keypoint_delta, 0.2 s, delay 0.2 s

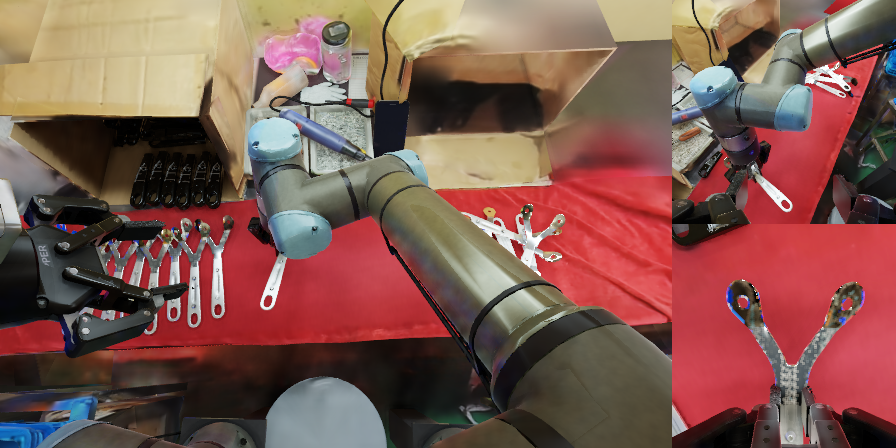R -117 723 230, -8 97 -21, 98 4 -19, 19. L -179 352 102, 53 78 32, 52 -1 -85, 71. Camera 788, -1 93 37, 100 1 0

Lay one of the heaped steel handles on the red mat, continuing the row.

R423519484538508540502505555 L500500500498500504503500496
